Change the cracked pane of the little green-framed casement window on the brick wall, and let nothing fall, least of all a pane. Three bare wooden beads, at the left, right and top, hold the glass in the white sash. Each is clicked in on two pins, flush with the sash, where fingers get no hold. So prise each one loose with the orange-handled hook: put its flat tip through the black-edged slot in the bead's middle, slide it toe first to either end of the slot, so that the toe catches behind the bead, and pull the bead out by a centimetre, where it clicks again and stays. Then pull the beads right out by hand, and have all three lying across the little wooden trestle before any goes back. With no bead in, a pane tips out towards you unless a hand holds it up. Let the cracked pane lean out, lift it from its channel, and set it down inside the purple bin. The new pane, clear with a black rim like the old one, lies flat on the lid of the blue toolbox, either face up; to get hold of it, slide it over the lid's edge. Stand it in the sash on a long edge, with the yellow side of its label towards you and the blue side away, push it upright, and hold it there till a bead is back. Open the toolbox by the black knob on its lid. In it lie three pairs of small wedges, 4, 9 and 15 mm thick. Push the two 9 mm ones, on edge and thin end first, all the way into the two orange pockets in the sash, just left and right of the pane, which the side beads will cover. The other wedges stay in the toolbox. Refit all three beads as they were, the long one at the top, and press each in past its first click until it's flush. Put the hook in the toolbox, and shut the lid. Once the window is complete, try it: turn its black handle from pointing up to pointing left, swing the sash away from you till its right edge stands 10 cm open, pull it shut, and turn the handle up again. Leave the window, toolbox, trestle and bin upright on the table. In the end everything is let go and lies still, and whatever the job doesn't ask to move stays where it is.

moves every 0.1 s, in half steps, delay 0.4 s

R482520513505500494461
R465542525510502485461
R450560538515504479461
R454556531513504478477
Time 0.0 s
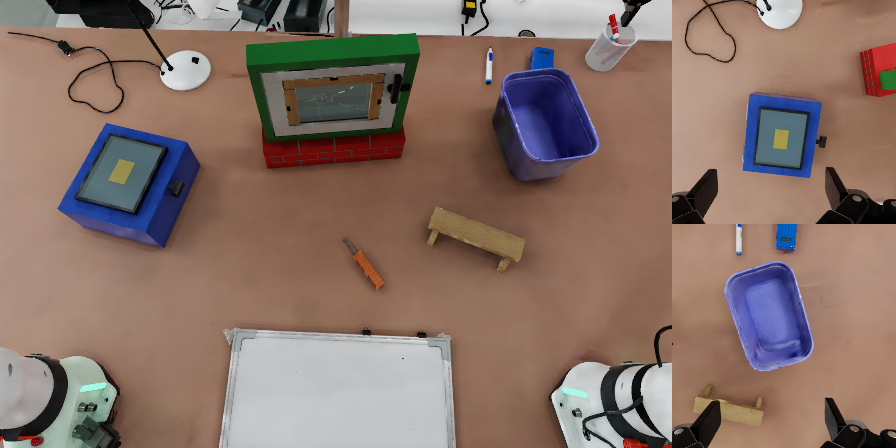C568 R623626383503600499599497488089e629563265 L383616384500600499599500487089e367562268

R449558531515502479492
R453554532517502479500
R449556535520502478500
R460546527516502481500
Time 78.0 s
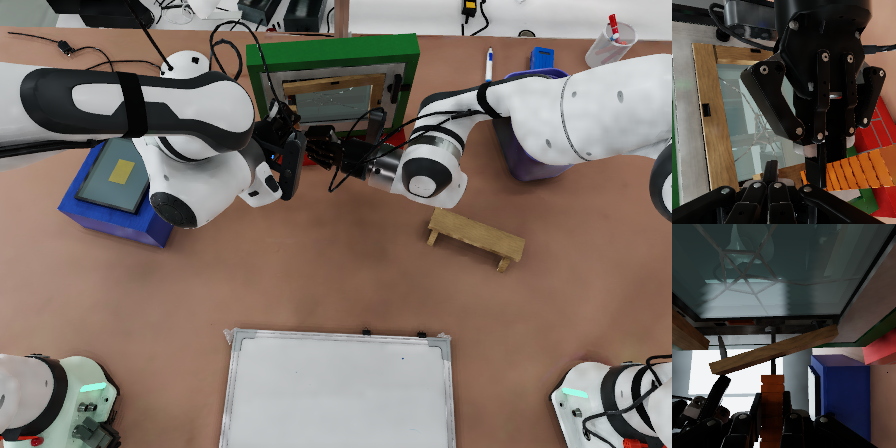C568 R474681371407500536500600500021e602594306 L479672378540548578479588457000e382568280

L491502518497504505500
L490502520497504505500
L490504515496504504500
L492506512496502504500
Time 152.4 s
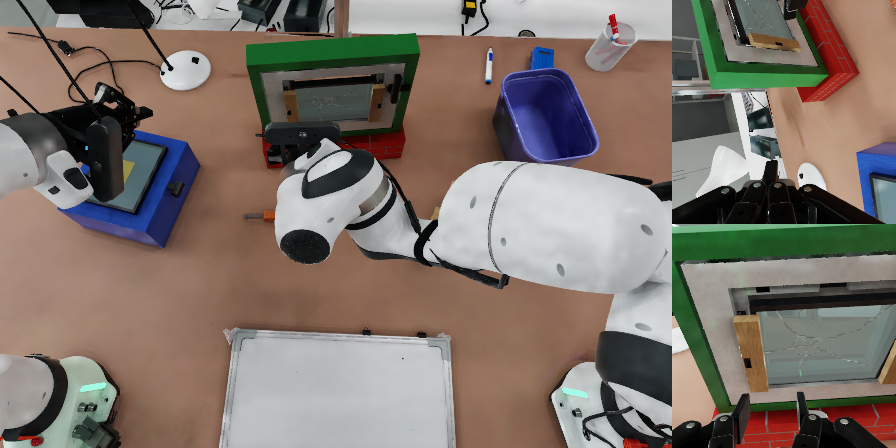C568 R482680373495549587600501505044e574587268 L418648362538557573473582449000e345564238

R473524513509494500500
R479524512509494500500
R481526511507494499500
R482526509507496499500
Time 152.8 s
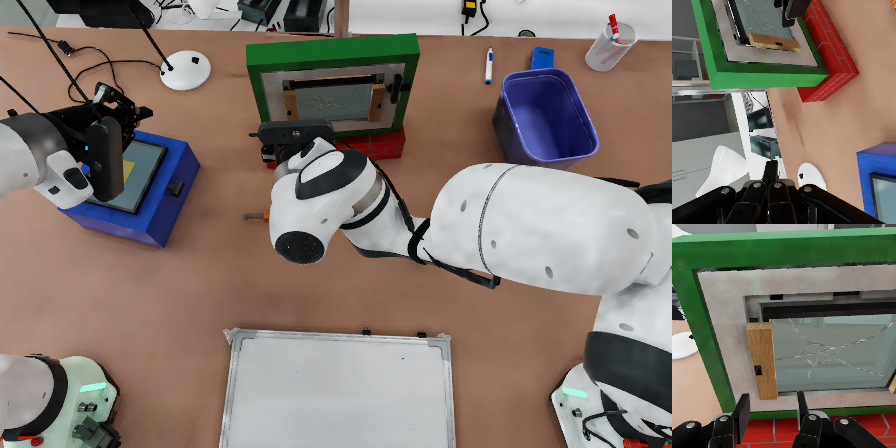C568 R479679374494546588600501506044e573589268 L418648362538557573473582449000e345564238

R482526509507496499500
R483524507506496501500
R487520505
R492510503
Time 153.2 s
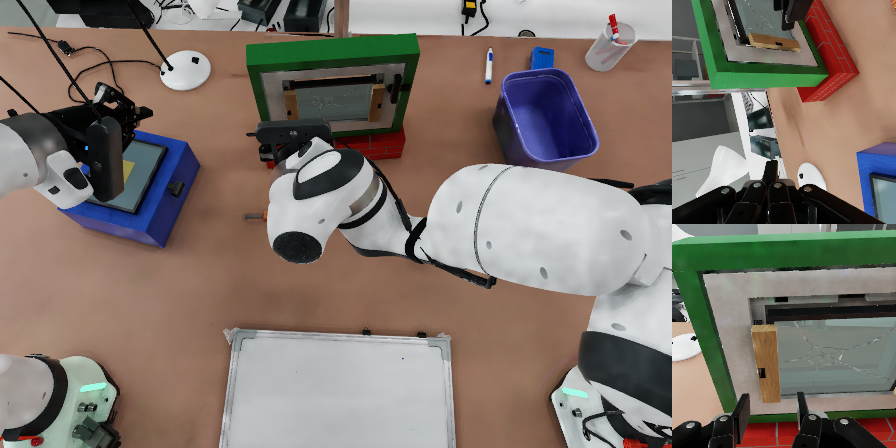C568 R478679375494545589600500507044e572590268 L418648362538557573473582449000e345564238

R497500501
R500494500
R503492499
R504496497
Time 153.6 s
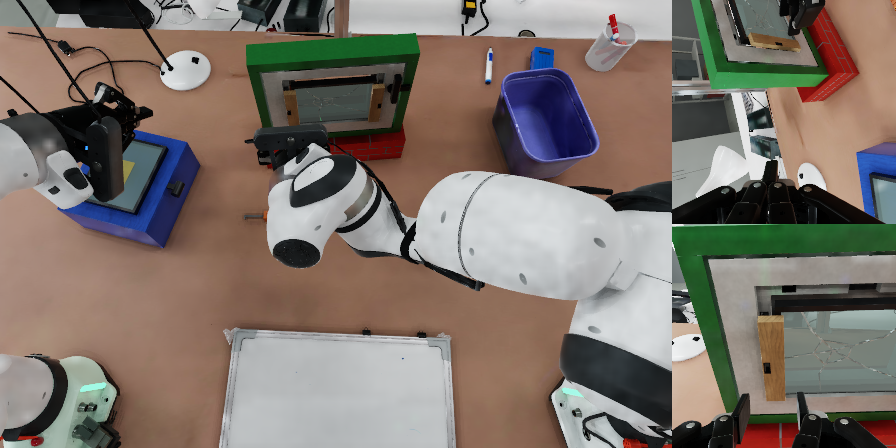C568 R476683375493542590600500508044e569593268 L418648362538557573473582449000e345564238

R506498496
R506498496
R506498496
R506498496
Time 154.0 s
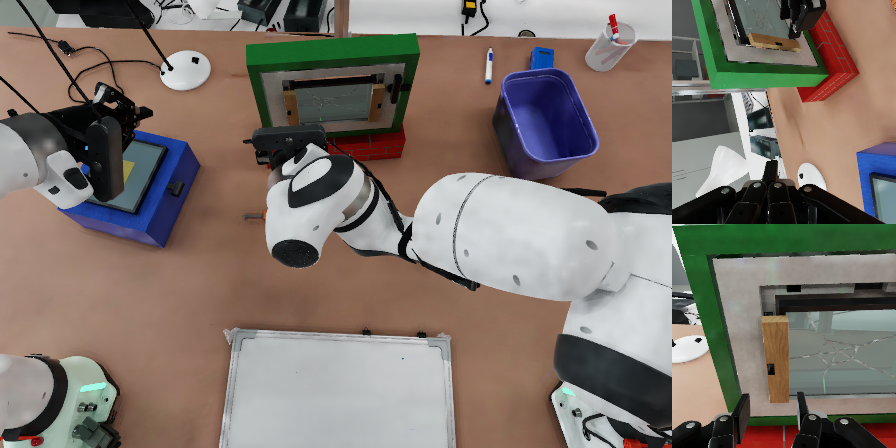C568 R476682376492542590600500509044e569593268 L418648362538557573473582449000e345564238

R506500496
R508502497
R506502496
R504502497
hold
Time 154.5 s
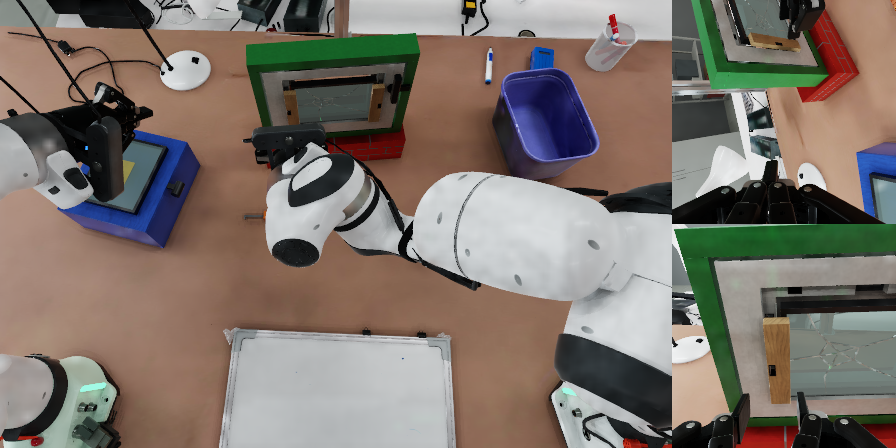C568 R475682376492542590600501509044e569593268 L418648362538557573473582449000e345564238

hold
hold
hold
hold
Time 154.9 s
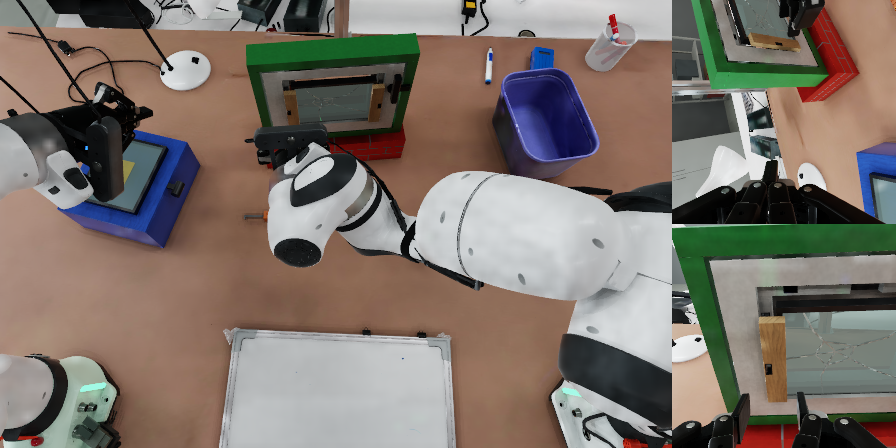C568 R476682376492543590600501509044e569592268 L418648362538557573473582449000e345564238

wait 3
R499500520
R496500534
R494500544
R490500538
R485504535503498499500
R480508530
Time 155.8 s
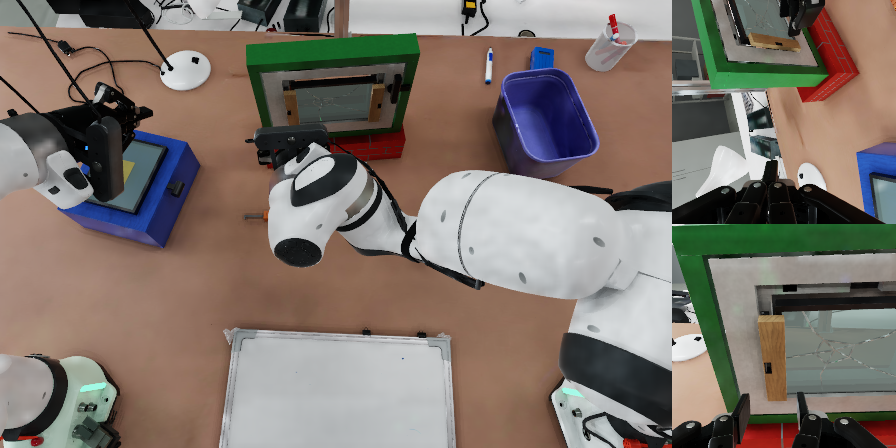C568 R477682376492543590600501508044e570592269 L418648362538557573473582449000e345564238

R478510527
R477512529
R478512522
R479512525
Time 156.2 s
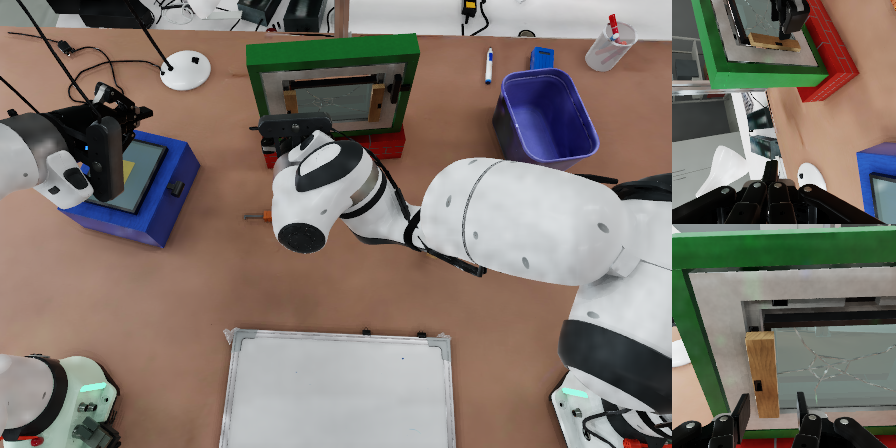C568 R478680381493543590600501508044e570593271 L418648362538557573473582449000e345564238

R479512525
R479510525
R480510522
R481512515
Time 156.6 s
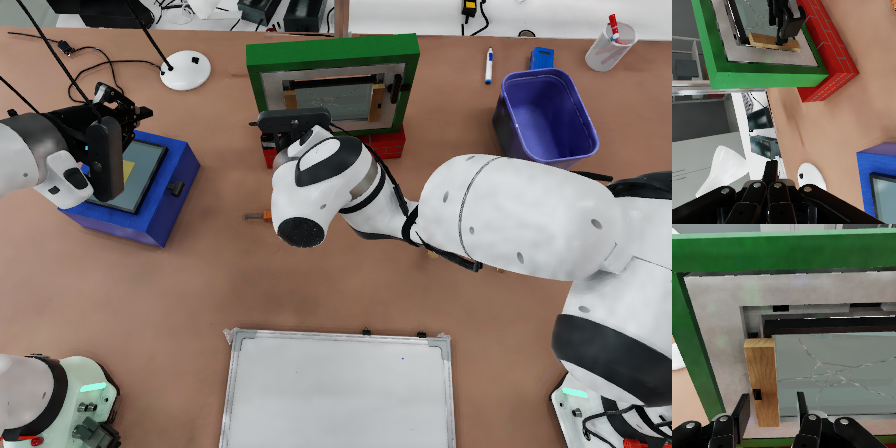C568 R478681383492543590600500508044e570594272 L418648362538557573473582449000e345564238

R481512511
R480512508
R480512508
R482512509
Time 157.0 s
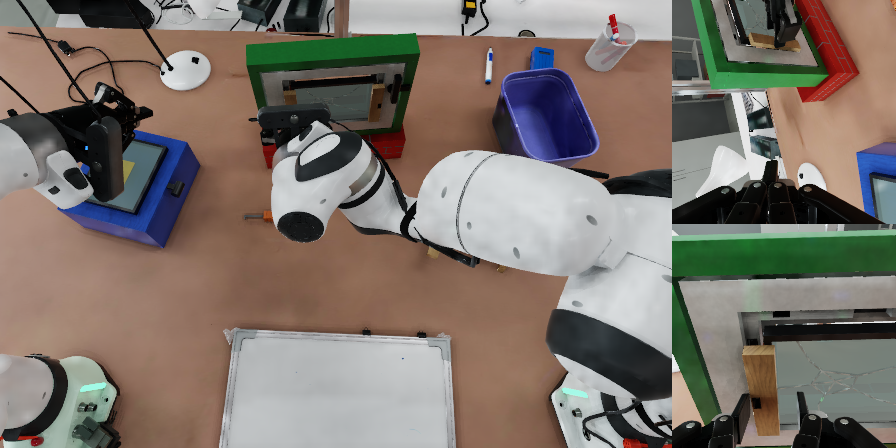C568 R478680386492542590600500508044e570595273 L418648362538557573473582449000e345564238

R485512508
R490510506
R494506504
hold
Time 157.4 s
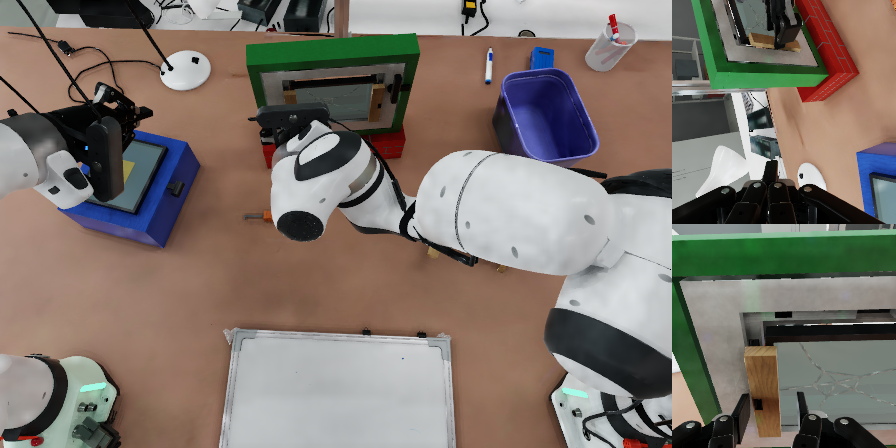C568 R477681386492542590600500509044e569596273 L418648362538557573473582449000e345564238

R503496499
R505496498
R505496498
R505496498
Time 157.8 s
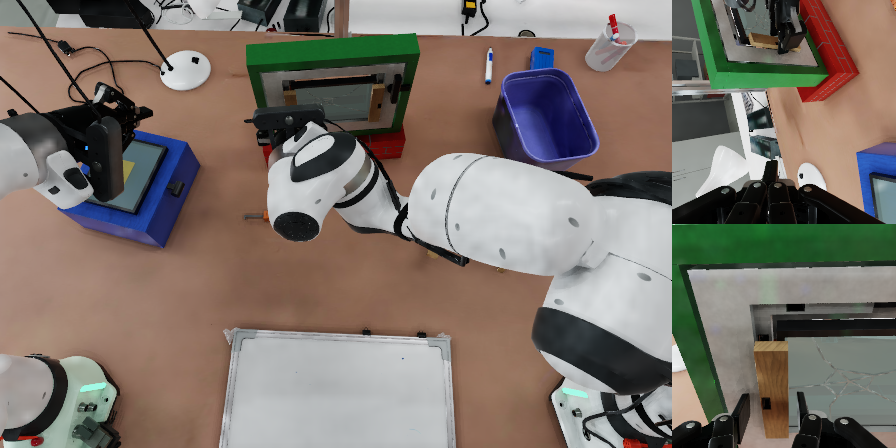C568 R475683387491542591600500509044e568598274 L418648362538557573473582449000e345564238

R505496498
R504496497
R504496496
R504498496
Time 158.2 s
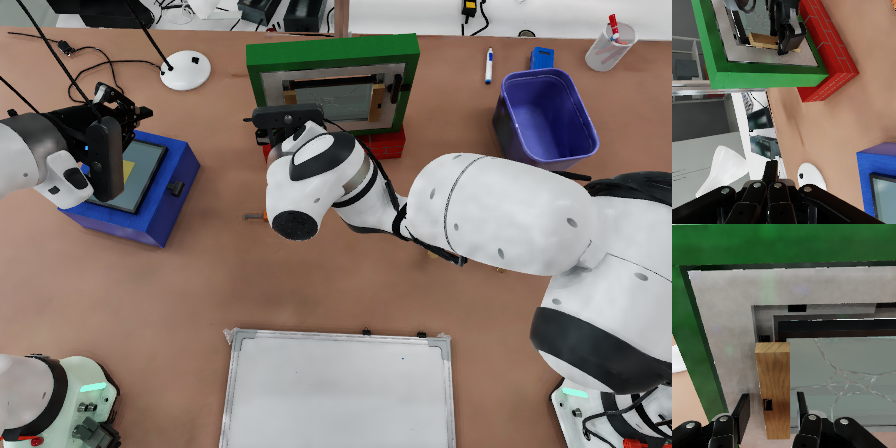C568 R475682387492542590600500509044e568598274 L418648362538557573473582449000e345564238

R503498495
R504498496
R504498496
R504500496
R504500496
R503500495
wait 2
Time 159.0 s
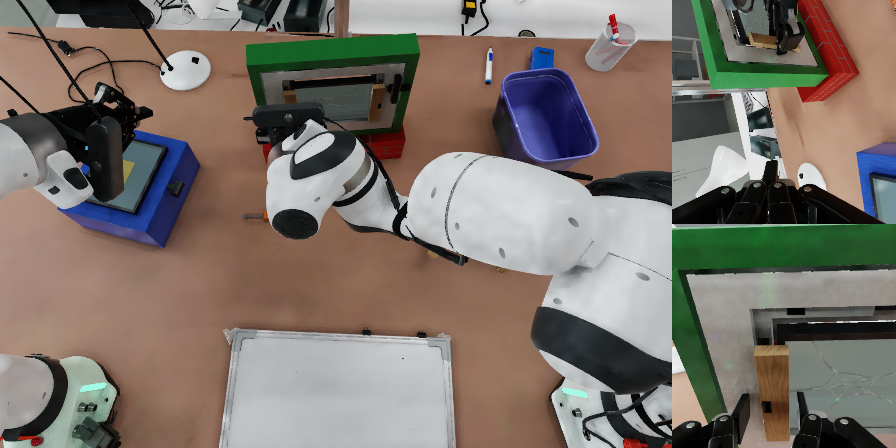C568 R475682387492542590600500509044e568598274 L418648362538557573473582449000e345564238

hold
hold
hold
hold
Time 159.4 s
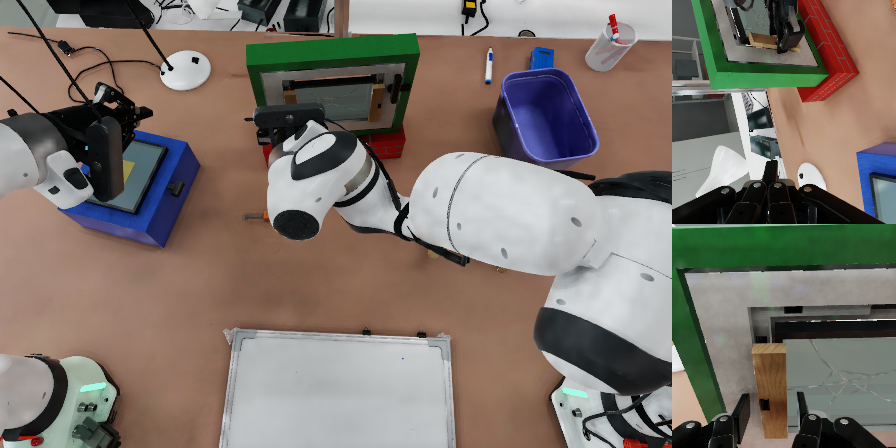C568 R475682386492542590600500509044e568597274 L418648362538557573473582449000e345564238

R501500503500500500460
R501500503500500500460
R499500502500500500460
R499500502500498500471
R499500502500498500476
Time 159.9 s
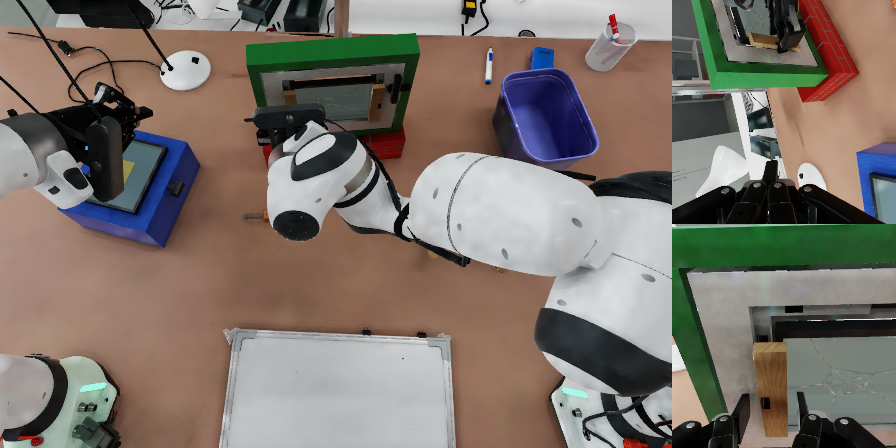C568 R475682386492542590600500509043e568597274 L418648362538557573473582449000e345564238

R499500502500498500476
R499500502500498500476
hold
hold
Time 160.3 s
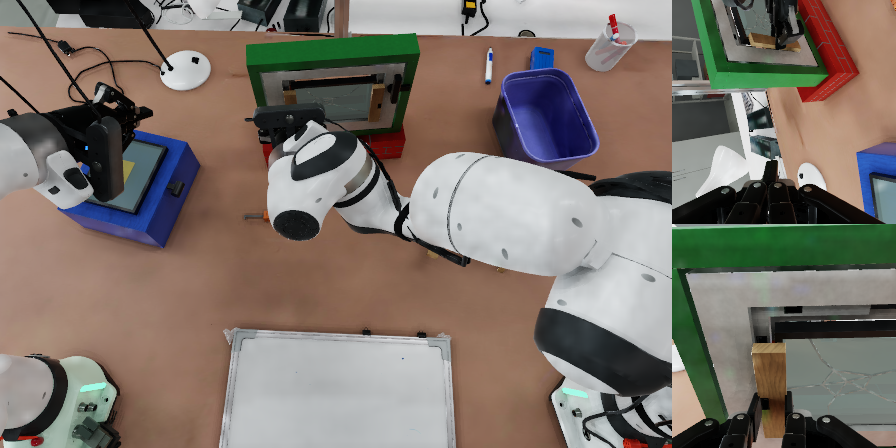C568 R475682386492542590600500509023e568597274 L418648362538557573473582449000e345564238

hold
hold
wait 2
R501500485
R502500470
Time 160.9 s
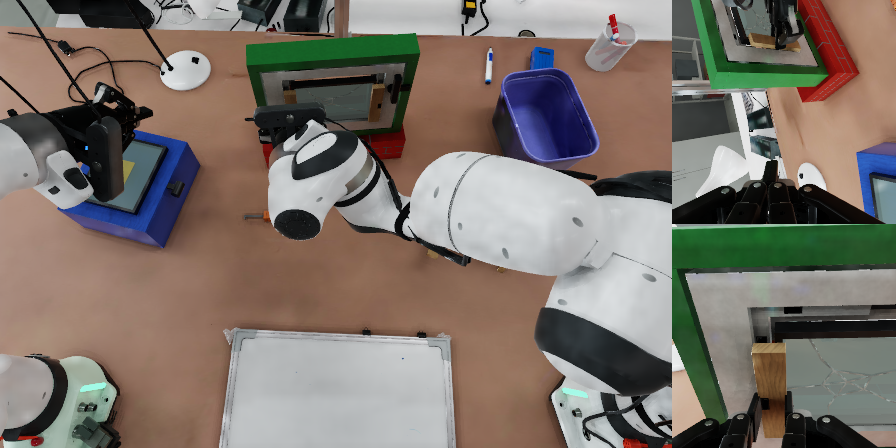C568 R475682387491543590600500510023e568597274 L418648362538557573473582449000e345564238

R503500454
R506500438
R508500412
R511500394
R510496413
R535496421488510505490
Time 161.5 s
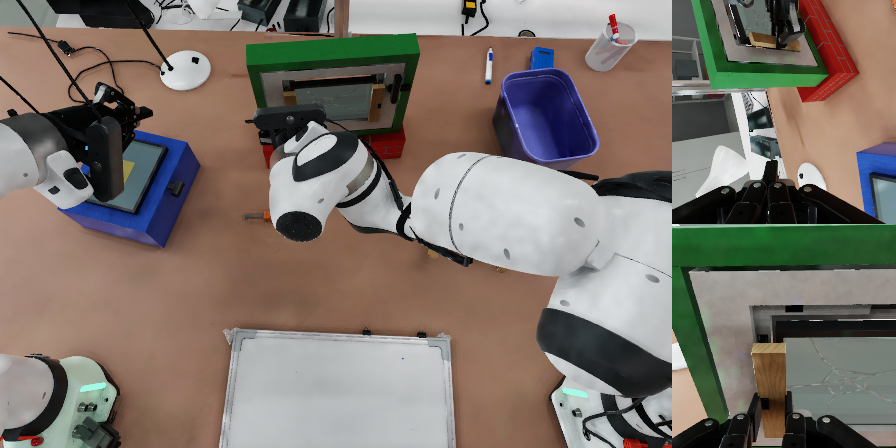C568 R476682385490543590599499511023e569596272 L418648362538557573473582449000e345564238

R554494431476514508490
R555494452476514508490
R558494460472512506490 L530500506508498497500
R554498464469510505490 L560498514514496494500
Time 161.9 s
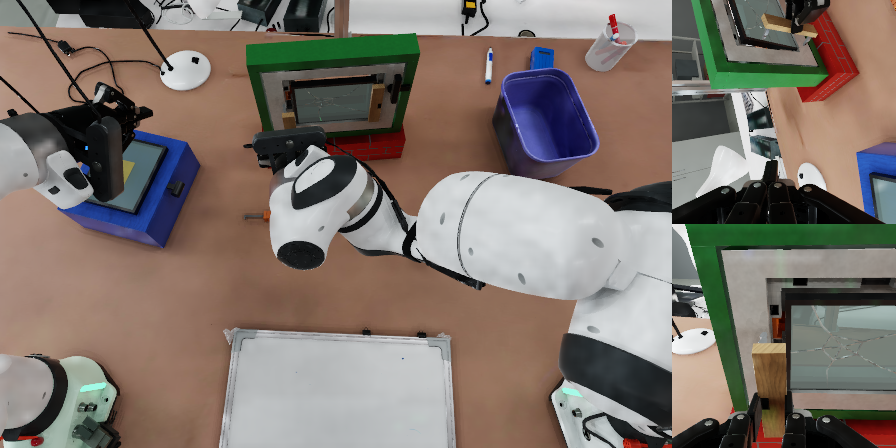C568 R475683371489544589599499513023e571591267 L418648362538557573473582449000e345564238

R554504467464512505490 L590498516521496490500
R545504473470510503490 L588500508514498489500
R543504472471510504490 L591502510515500487500
R542504469469510505490 L590506516517500488500
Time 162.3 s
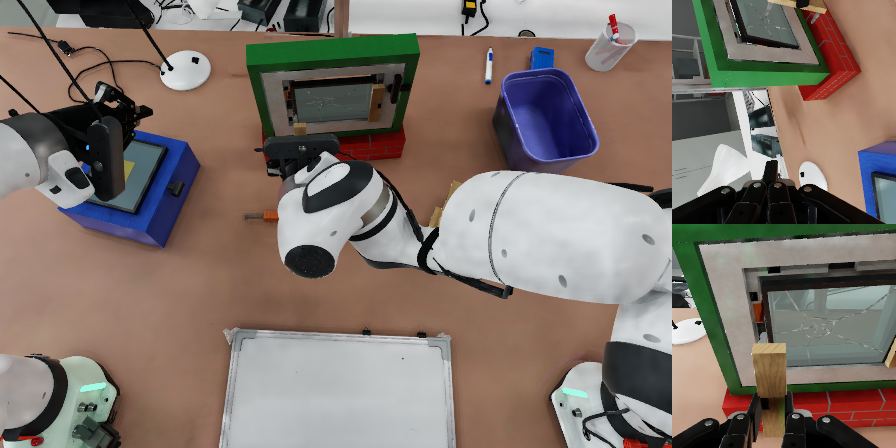C568 R482683365492554584600504507023e576585266 L419648363537555575474584452000e344564239

R545506464466510505490 L597510526519498489500
R538504470471508504490 L586516520513500491500
R539502470471508504490 L591532523513500493500
R543502468469508505490 L596540528515500492500
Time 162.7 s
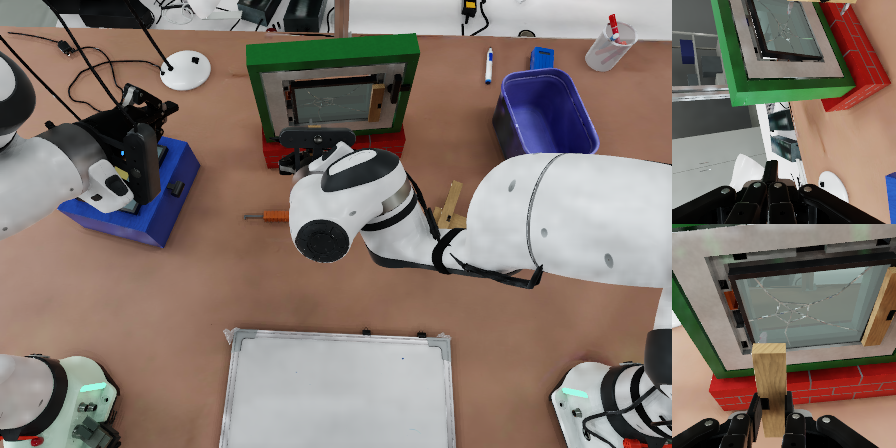C568 R489683362494565576600506502023e582580267 L431646365538544581479590461000e342564244

R546504465466510505490 L607544531518500491500
R538502472471508504490 L597542526514502494500
R539500470471508504490 L600554523512504495500
R541502467469508505490 L601562526512504495500
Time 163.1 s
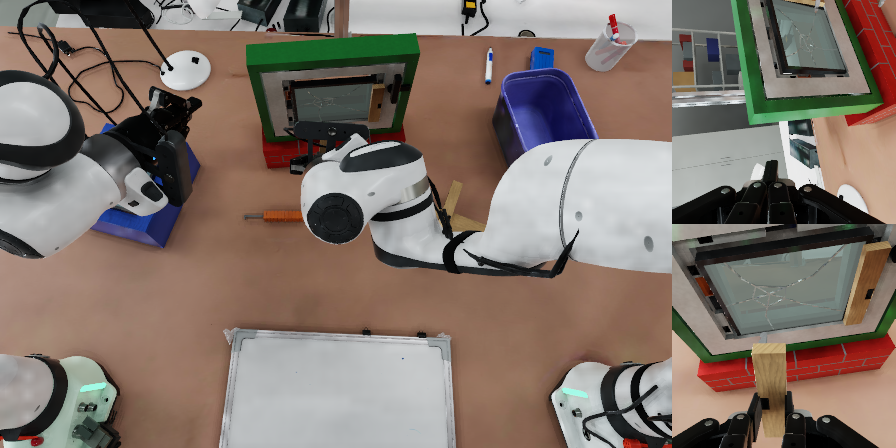C568 R494684359495574567600508498023e587576268 L441647367538534586485594469000e346563250

R543504463466508505490 L604570529514502494500
R536502469473508505490 L593566524512504495500
R538500470470508505490 L596576523512504495500
R539502466469508505490 L596584523512504495500
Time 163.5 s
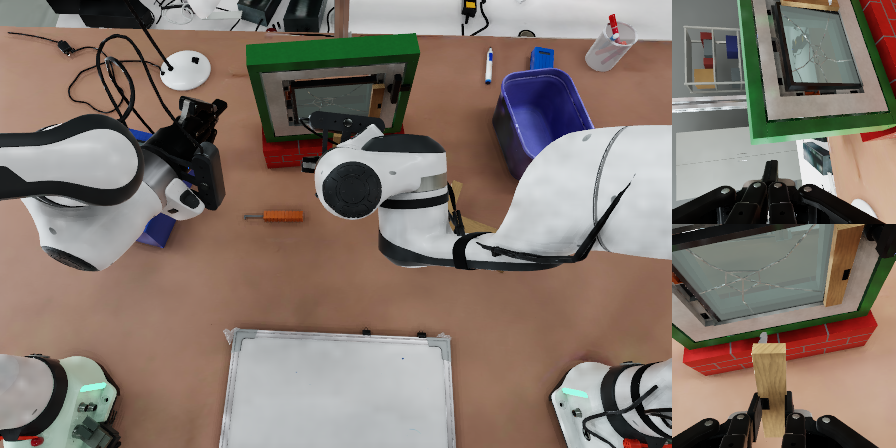C568 R500684356496583556599509493023e592574268 L450652369537525589489597477000e357561257

R543502463466508505490 L598590524513504493500
R538500470471508504490 L587582519510504494500
R543500468471508504490 L589588518509504496500
R545502464470508503490 L589592518510504494500
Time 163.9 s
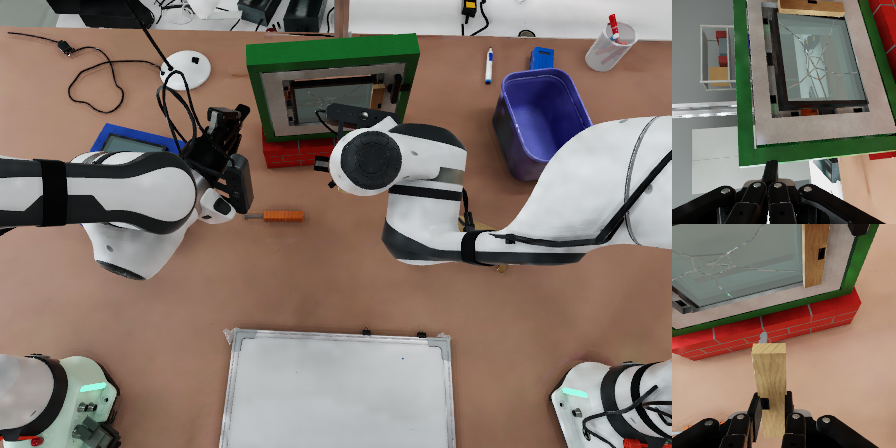C568 R505685353496590544599510489023e597571269 L459659371536517592492599485000e372562263

R552504459465510503490 L593596519511502492500
R543502463470508501490 L581588516506502492500
R547502463468508502490 L580596520506500492500
R551502461465508503490 L580600524506498492500
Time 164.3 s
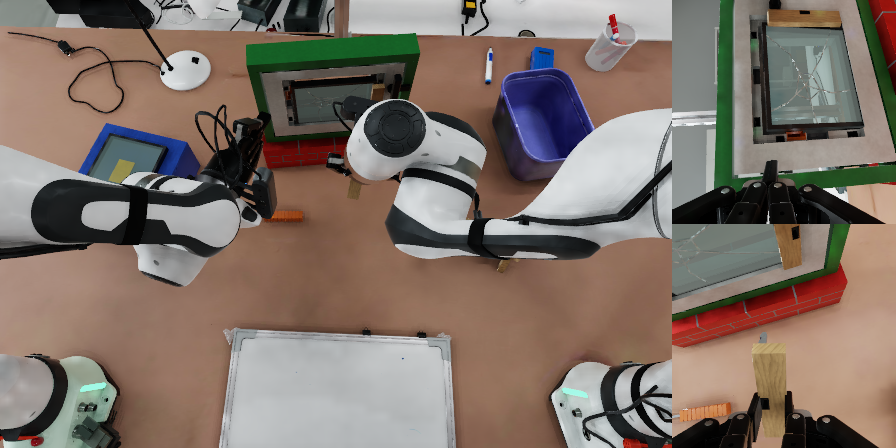C568 R511685350494594532598512485023e601569268 L467667373537509592494600492000e387566269

R559504458462508504490 L582602528509498491500
R572508458458510504490 L567590540505498494500
R582510456455510505490 L549576554503498495500
R572508458460510505490 L530558553
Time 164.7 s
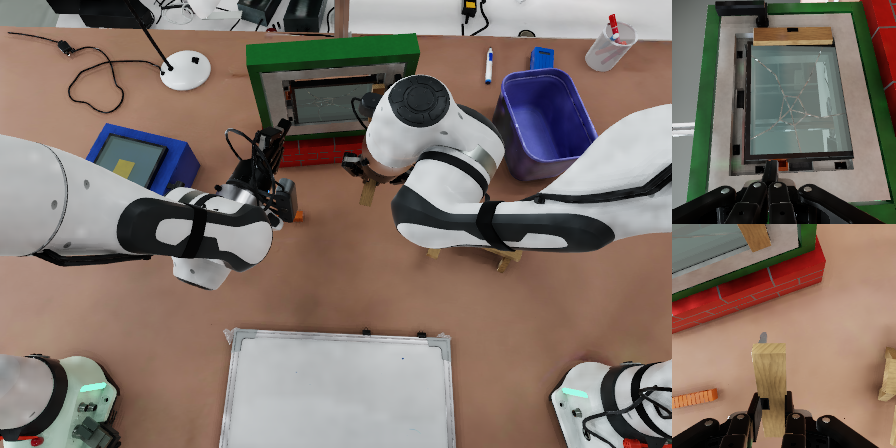C568 R518687347494598519597510480023e605568268 L476675376538502592497600499000e402573273

R573510460462508505490 L517542542496498496500
R573512460463508506490 L513534524496500496500
R580514461461508507490 L513532511493502496500
R558508469470506505490 L515536501493502496500
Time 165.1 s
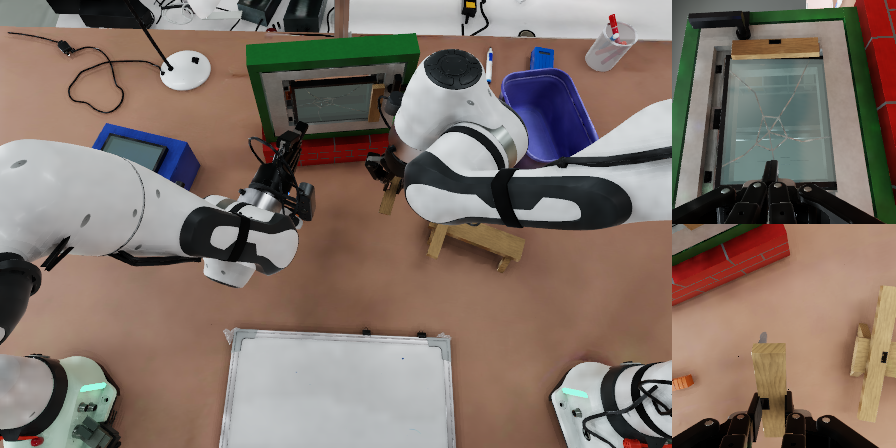C568 R530689344493600501596507473023e608567268 L483682381538497593498600504000e412581277

R559508476472506506490 L516538499493502496500
R559510476474506507490 L516538499493502496500
R569514474472506506490 L516536499494502499500
R555510478477506506490 L513528500
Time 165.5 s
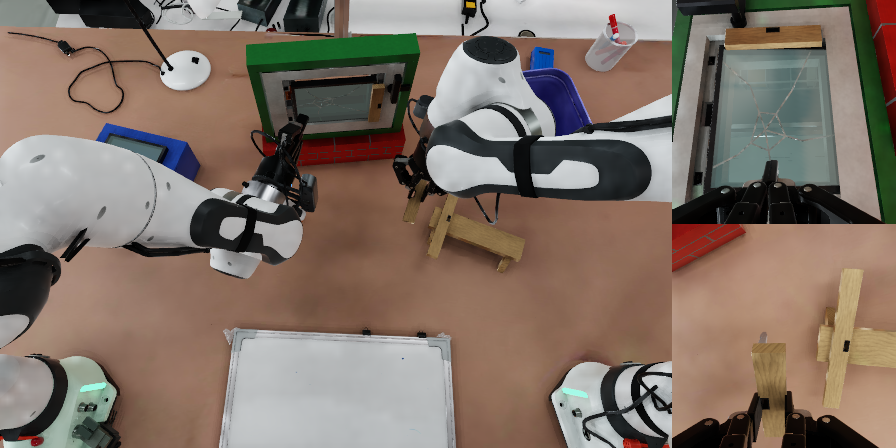C568 R543693341491599486595504469023e612566269 L482682384536496593499600505000e413583279

R558512482479506507490 L511516501
R560512483478506509490 L506506501
R564516483476506508490
R552512486479504507490 L498494499e503498490
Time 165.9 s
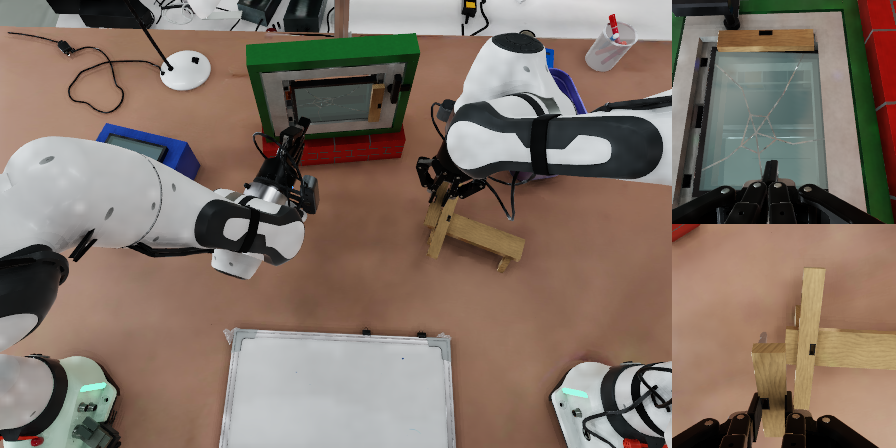C568 R554696340490597477594502466023e614566270 L483686384537498593499600502000e415584280

R543512490481504506490 L496494498e501496489
R531512491483504507490 L495494497
R522514491483504507490 L495494497
R518514491485504508490 L494496499
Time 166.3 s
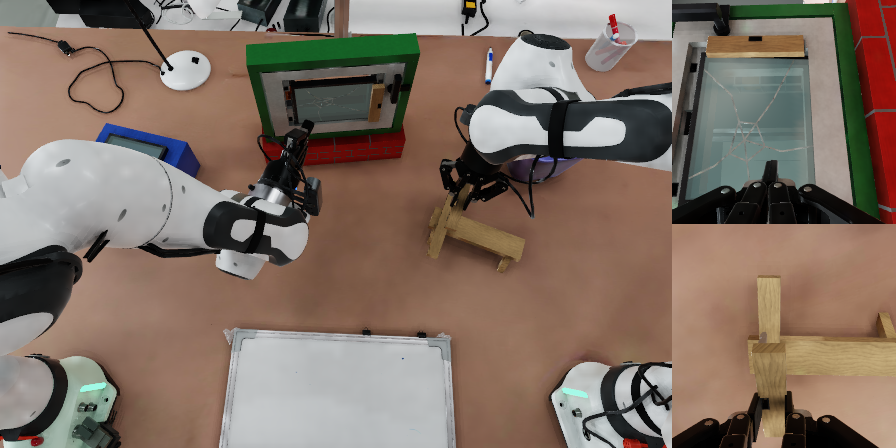C568 R566699339489595470593500464023e616566272 L485687385537499593500600502000e416586280

R513512493486504506490 L494496499
R507510495486504506490 L495498497
R503506495487504507490 L495498497
R500506496487502507490 L495498497
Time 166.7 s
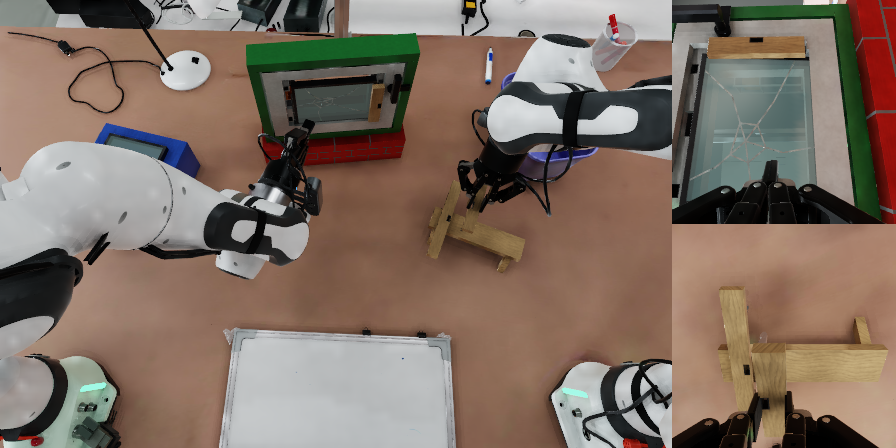C568 R573701339488593466593499464023e617566273 L485687385537499593499600502000e416586280

R500506496487502507490 L496498498
R500506496487502507490 L496498498
R495504497490504506490 L497498496
R489502499490504506490 L497498496
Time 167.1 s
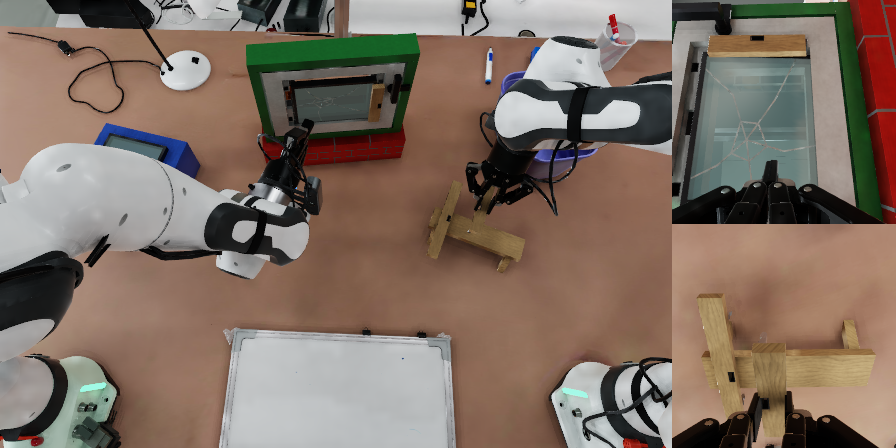C568 R577703339487592464593498463023e618567274 L485687385537499593499600502000e417586279

R483500498490502506490 L499498497
R481498497492502507490 L499496497
R481498497492502507490 L499496497
R480498499492502507490 L498494499
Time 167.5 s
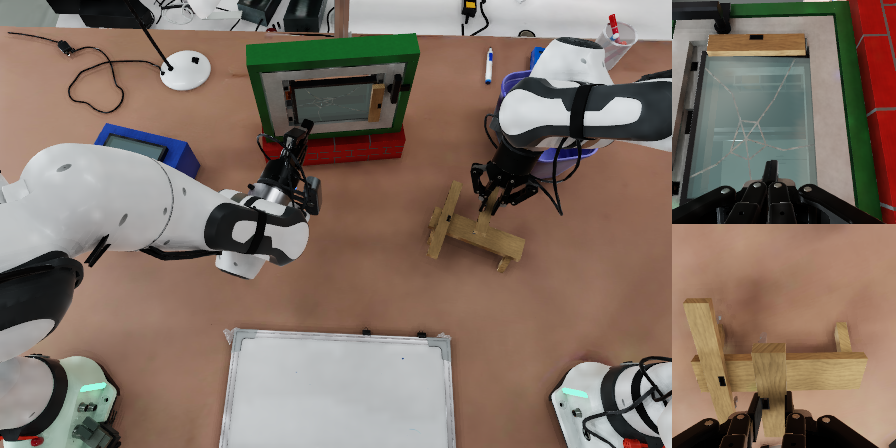C568 R579703339487592462593498463023e618567275 L484687385537499593499600502000e417585279

R484498501493502505490 L498496499
R489500504 L500496500
R493500505
R496500503
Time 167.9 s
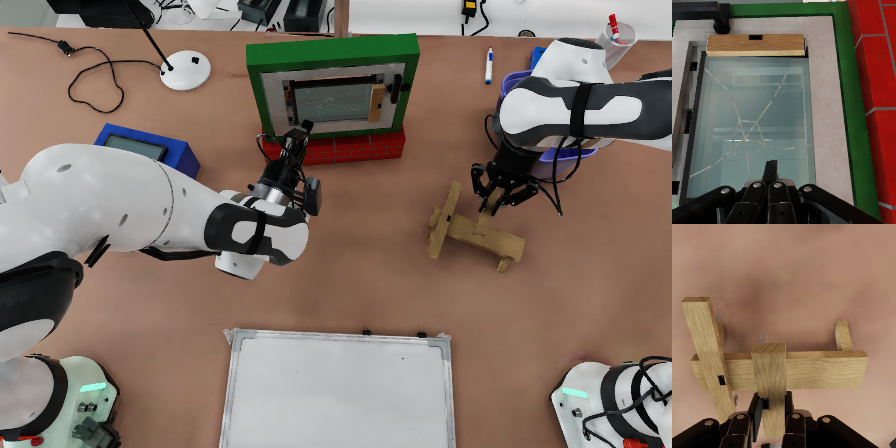C568 R578703338485591461593499462023e618567275 L484687385537499593499600502000e416585279

hold
hold
hold
hold
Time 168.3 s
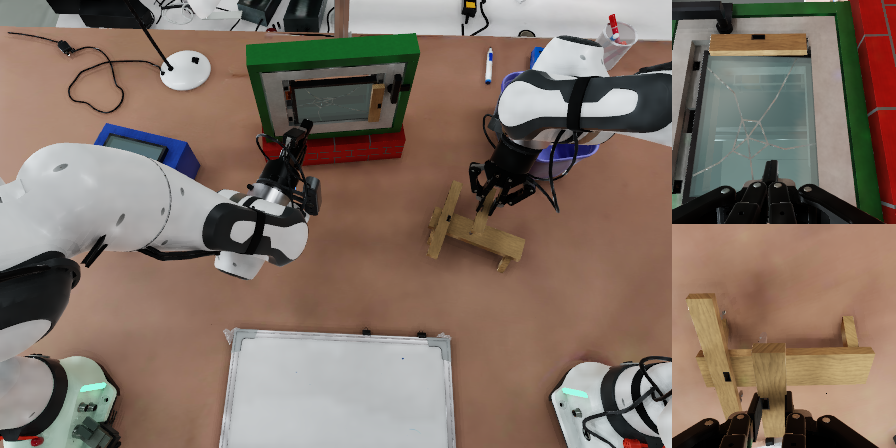C568 R577703339484590459592499462023e617568277 L484686384537499593500600502000e416585279

hold
hold
R497518487
R495534479
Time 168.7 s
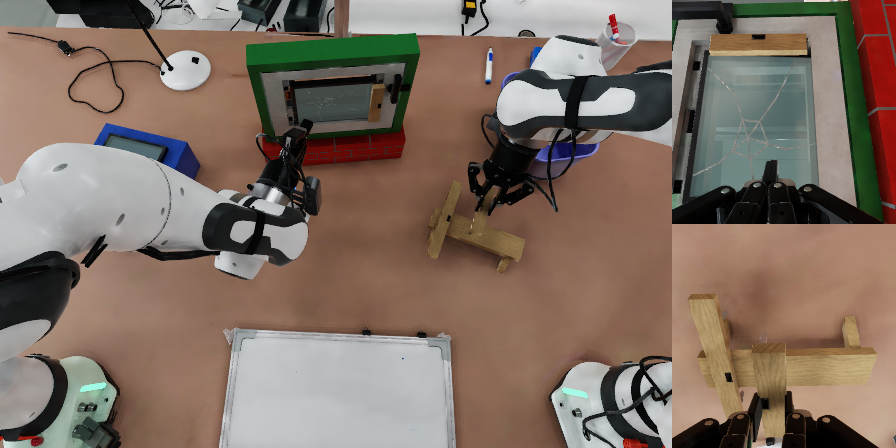C568 R577704339484590459592499462023e617568277 L484686384537499593500600502000e416585279

R493538479
R495548479
R496550485
R497548487
R498544490
R498532495
R498528495
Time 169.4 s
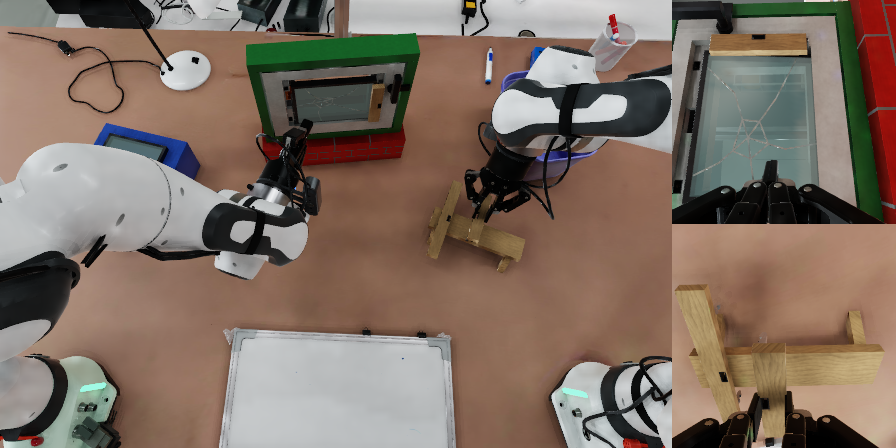C568 R575708335483589458592499461023e616569278 L484686384537499593500600502000e416585279

R497526496
R498526495
R498528495
R499530493
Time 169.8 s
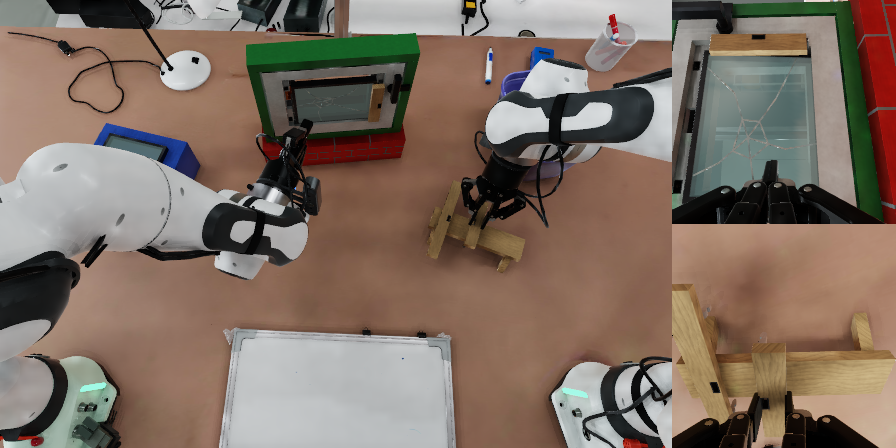C568 R575712334483589457592499461024e614570280 L484686384537499593500600502000e416585279

R498526495
R500522496
R501516498
R500512500
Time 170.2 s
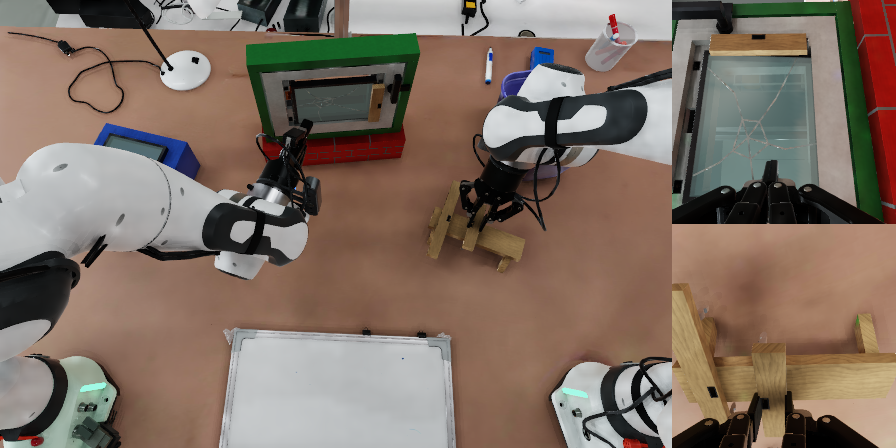C568 R575714333483589457592499461024e614570281 L484686384537499593500600502000e416585279

R500512500
R500512500
R501510498
R499508497
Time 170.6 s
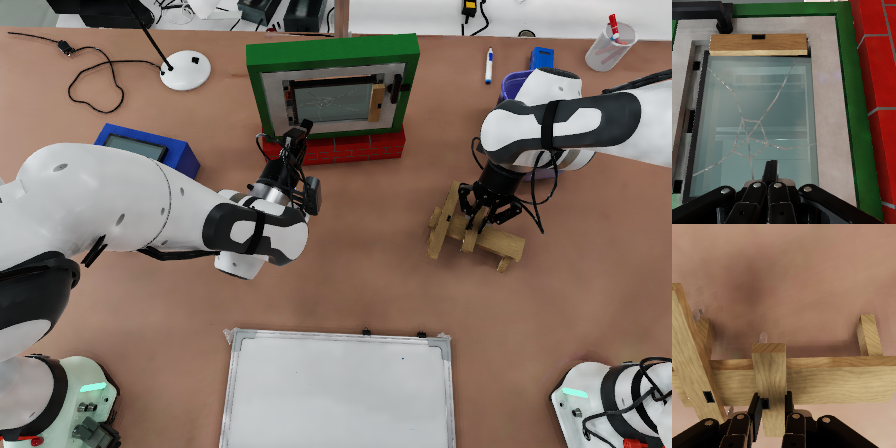C568 R574715333483589457592499461024e613571281 L484686384537499593500600502000e416585279

R499504497
hold
hold
hold
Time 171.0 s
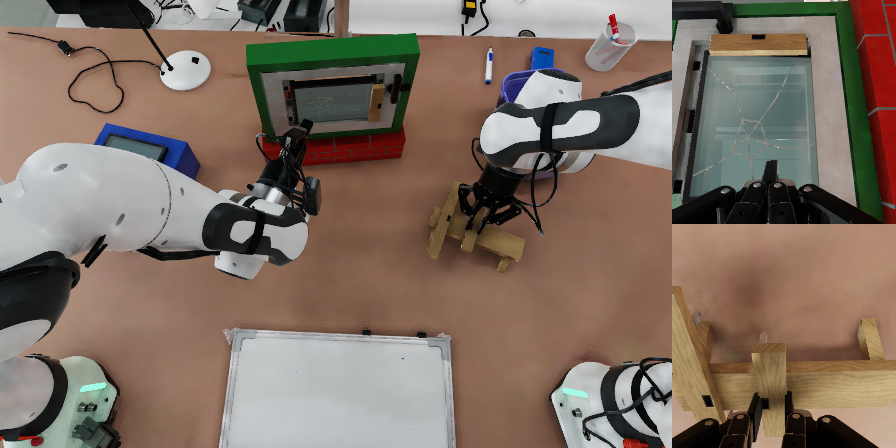C568 R575717333483590459592499461024e613571281 L484686384537499593500600502000e416585279

hold
hold
hold
R502500501501500498521 L499500515
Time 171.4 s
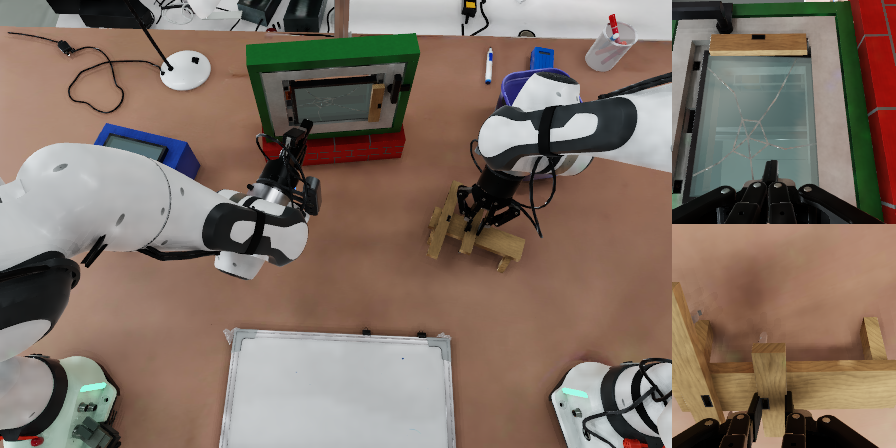C568 R574717332484590459592499462024e613571281 L484686384537499593500600502000e416585279

R502500501501500498521 L496500530
R502500501501500498521 L497500538
R502500501500500500514 L500502540
R500470500 L505504538
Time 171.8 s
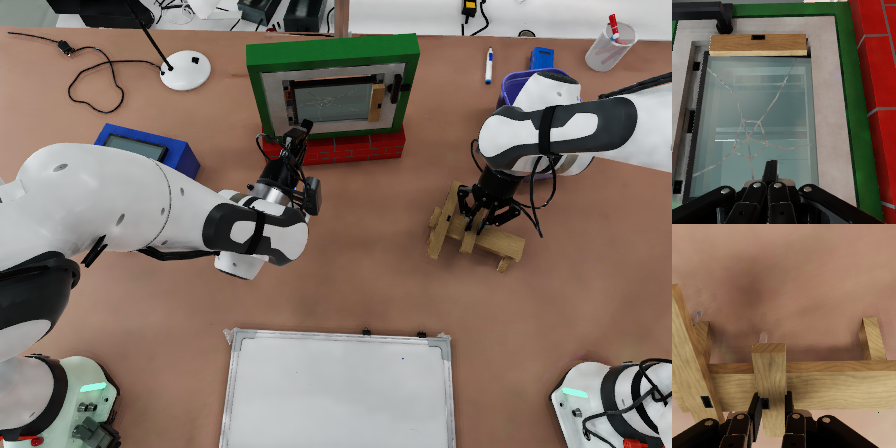C568 R574717333484590459592499461024e613571281 L484686384537499593499600502000e416585279

R500440500 L508508533
R500440500 L510510525499506502500
R492418507508496497500 L512512517499506502500
R485406513516496495500 L512512512
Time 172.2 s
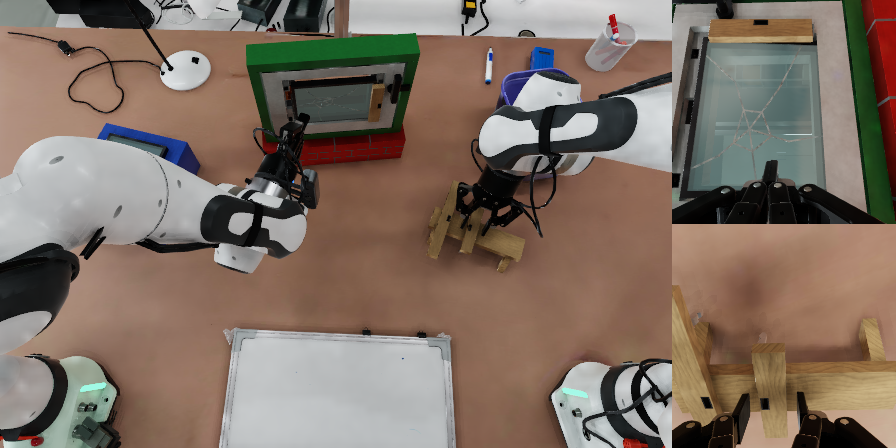C568 R575717333484590459592499461044e613570281 L482685389535498594500600502000e415585280

R483410512517496493500 L513512511
R471410517527494491500 L511512510
R464416522536492491500 L511512510
R473438518531494491500 L509510509
